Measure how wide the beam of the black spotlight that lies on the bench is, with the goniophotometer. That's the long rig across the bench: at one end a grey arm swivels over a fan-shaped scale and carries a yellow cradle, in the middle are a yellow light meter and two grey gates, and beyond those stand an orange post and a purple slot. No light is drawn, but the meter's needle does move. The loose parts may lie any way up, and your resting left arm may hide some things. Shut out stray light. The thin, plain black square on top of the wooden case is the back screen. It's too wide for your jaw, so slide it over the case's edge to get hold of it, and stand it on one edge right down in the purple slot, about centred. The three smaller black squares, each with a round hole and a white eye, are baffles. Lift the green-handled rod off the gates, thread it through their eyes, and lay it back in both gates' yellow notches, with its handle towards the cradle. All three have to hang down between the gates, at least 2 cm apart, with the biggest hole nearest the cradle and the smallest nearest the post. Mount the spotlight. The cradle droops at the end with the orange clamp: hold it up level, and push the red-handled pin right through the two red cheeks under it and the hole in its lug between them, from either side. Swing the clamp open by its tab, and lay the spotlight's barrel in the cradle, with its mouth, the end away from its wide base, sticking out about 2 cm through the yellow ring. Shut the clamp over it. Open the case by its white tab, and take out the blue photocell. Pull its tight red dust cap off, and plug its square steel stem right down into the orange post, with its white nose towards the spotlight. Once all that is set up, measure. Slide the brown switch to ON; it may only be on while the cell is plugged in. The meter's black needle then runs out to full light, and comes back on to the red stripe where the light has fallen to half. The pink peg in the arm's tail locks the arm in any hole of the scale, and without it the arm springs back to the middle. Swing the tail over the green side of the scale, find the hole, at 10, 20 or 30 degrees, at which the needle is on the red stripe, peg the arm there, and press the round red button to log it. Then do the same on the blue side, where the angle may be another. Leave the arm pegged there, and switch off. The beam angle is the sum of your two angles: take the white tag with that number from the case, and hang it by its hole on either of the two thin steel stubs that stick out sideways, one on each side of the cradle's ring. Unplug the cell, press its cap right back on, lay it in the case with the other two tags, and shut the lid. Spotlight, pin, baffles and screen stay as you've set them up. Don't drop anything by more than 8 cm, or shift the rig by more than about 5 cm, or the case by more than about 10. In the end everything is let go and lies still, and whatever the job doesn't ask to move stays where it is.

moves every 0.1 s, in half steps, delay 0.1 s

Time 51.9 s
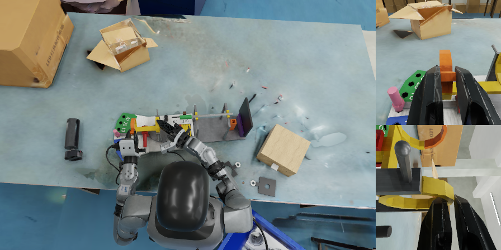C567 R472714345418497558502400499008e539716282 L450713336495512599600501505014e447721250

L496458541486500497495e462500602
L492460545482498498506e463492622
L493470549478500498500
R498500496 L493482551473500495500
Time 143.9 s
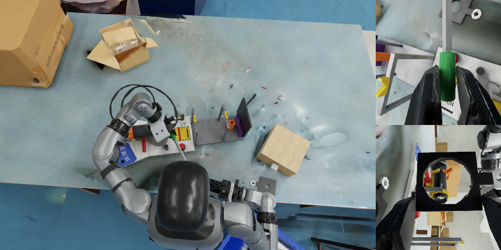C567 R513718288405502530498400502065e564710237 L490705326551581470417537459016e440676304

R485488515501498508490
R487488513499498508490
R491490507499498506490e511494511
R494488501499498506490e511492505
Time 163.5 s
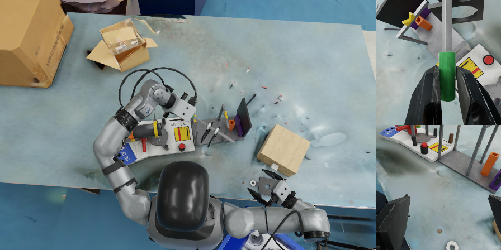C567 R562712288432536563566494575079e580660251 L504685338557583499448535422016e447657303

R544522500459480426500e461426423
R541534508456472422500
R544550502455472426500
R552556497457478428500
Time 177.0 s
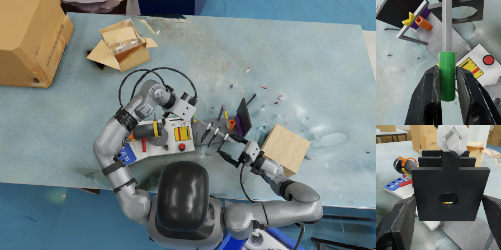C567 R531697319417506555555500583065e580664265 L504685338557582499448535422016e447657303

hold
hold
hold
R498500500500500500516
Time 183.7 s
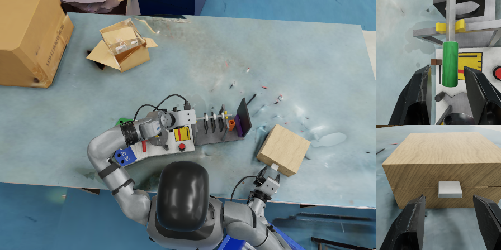C567 R586732304554516583584501445047e571697232 L497703342544581539514537408032e440659299

R518506516 L422466479498500496494
R518504516 L398476486497498492494
R513502511 L382498489497498492488
R509498507 L377510492499498494488
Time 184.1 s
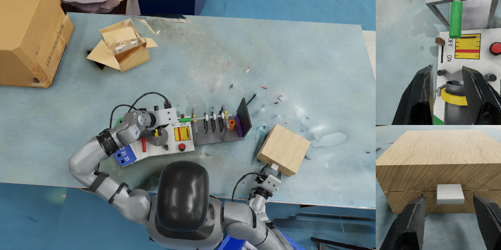C567 R588734306554517582583501445047e572698233 L479697340547578541521535409025e430660287

R506496503500502500494 L380530485500500498488
R504496504500500500494 L380536483502498498489
R503494506502500500488 L402536479502502500491
R502496504502500498488 L420532478502504500493
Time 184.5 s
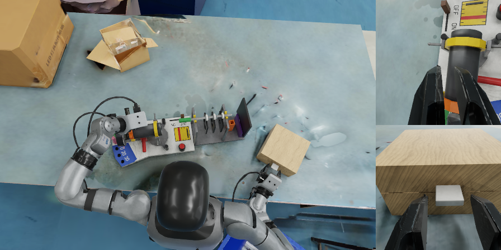C567 R588734306554518582583501445038e572698234 L457702338548576543525536410009e423666274

R502496504502500498488 L444526481500504500495
R504496504502502498488 L458522486498502498495
R505472508508502495488 L481514492
R507446509513500491488 L491508495
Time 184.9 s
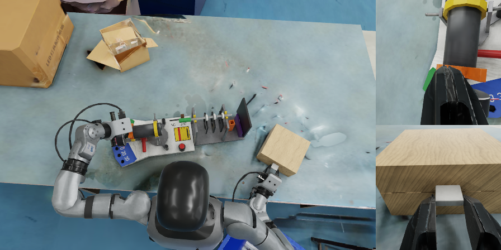C567 R588734306554518582583501445026e572698234 L449705336548576544524537410000e422667268

R510414519523500486494 L500504496
R515392527532500481494 L500504496
R524384536536502480494 L502506498498500500504
R528386542534502479504 L502504498
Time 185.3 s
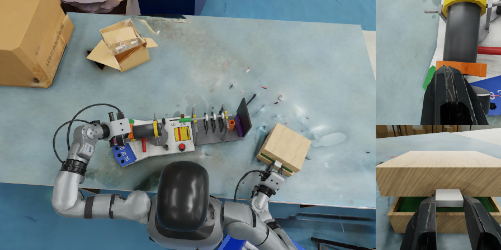C567 R590721308555506583584499445026e574695234 L448706335548576544523537410000e422667268

R533392549532502479500 L502504498
R537398555530502481500 L504504498
R542414558519502490500 L504504498
R546422562506502495500 L502504498
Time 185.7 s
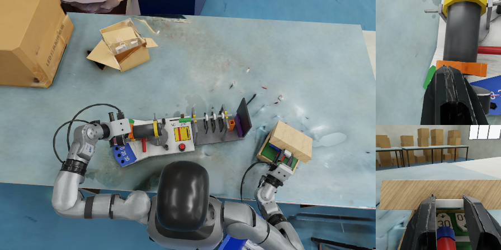C567 R595705317555487583583500445026e578691239 L448706335548576544523537410000e422667268

R549434568496502502500 L502504498
R553444571491502507500 L502504498
R556456577491502509500 L502504498
R558466579489502509500 L502504498
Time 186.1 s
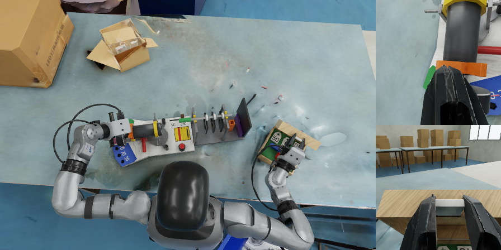C567 R603696329555493583583500444026e582686247 L448706335548576544523537410000e422667268

R558478577489502509500 L502502498
R555488573487500509500
R546496562489500507500
R541506550488500505500
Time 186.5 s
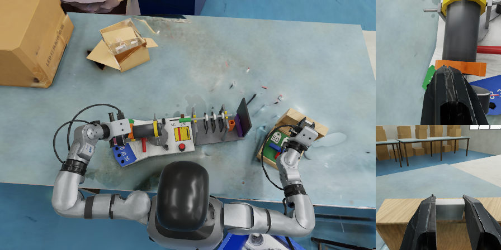C567 R612693342556501583583500444026e583685257 L448706335548576543523537410000e422667268

R534504541492500505500
R529506535494500505500
R522506520
R513502509
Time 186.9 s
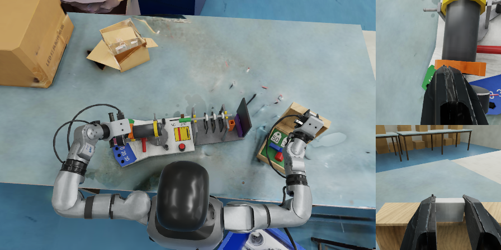C567 R616694348555505583583500445026e582686263 L448706335548577543523537410000e422667268

R508500501
R506500499
R506500501
R506500499
R506500499
R506500501
R506500499
R506500499
R506500499
R506500499
R506500499
R504498500500502500515 L502512500498500500490
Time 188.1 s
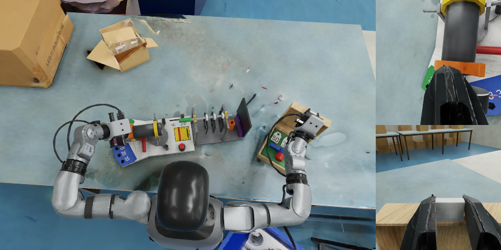C567 R616694349555505583584501445026e582686264 L448706335548576543523536410000e422667268

R500494500500500500515 L504522500
R500492502500500500512 L504526502
R504488502 L502526500
R501470492 L500520500
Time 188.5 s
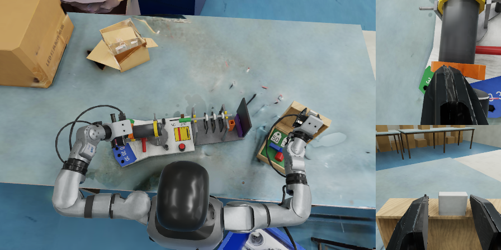C567 R615695349554506584584500446042e583685263 L449710335548577542523536409000e422667269

R496452482 L500518500
R481446468 L500518500
R468436461512500501500 L498518500
R456446478512490495500 L496520498
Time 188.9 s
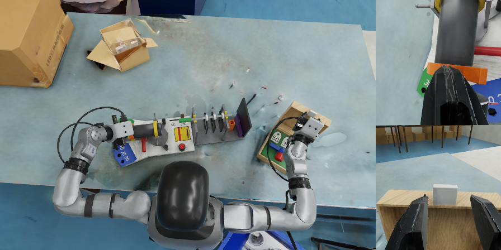C567 R613694342555511583584496445042e583681258 L449712335548577542522536409000e422667269

R450442501511480489500 L496518500
R443452530504464480500 L496516498
R434468546497452472500 L494516497
R425488551489442465500 L492516497
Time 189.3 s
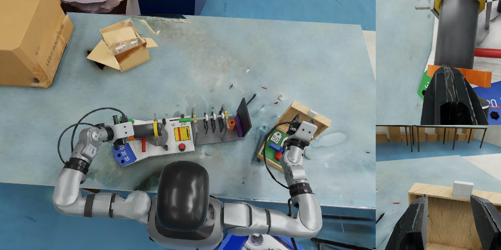C567 R601690344537508592593489464042e584676256 L450712336549575543522538410000e422667269

R424510545478440462500 L492516497
R429530531468442461495 L492516497
R434536522466444461495 L492516497
R445544509462446461500 L492516497
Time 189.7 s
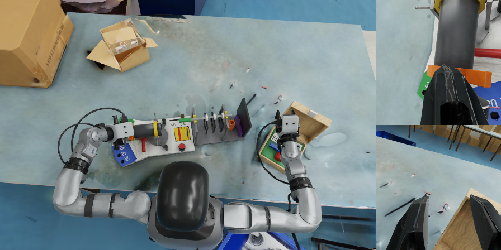C567 R588696350507519598595470499039e584675259 L450712336549575543522538410000e422667270

R454550502458448462500 L492518497
R471558489452454462500 L492516497494498503500
R484560479448458463500 L492516497494498503500
R501562468444464463495 L491518495494496503500
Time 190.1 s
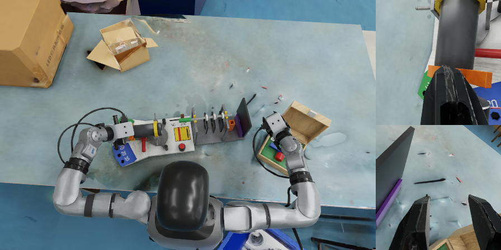C567 R576709347479551583578457546038e583675264 L450712336550575543521538410000e422667270

R515558462442470463495 L491518495494496503500
R535556450436478462500 L491518495494496503500
R545548445436482464500 L491516495494496503500
R560540438434494464500 L491516495494496503500
